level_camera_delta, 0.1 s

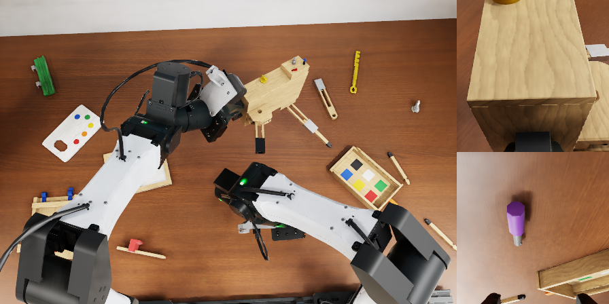R 158 805 169, 54 83 10, -6 -7 100, 35. L 16 702 377, 73 52 44, 52 -1 -86, 14. Camera 896, 0 93 37, 100 0 0

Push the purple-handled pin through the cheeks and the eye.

R508513490492501498499 L500500500500500500486
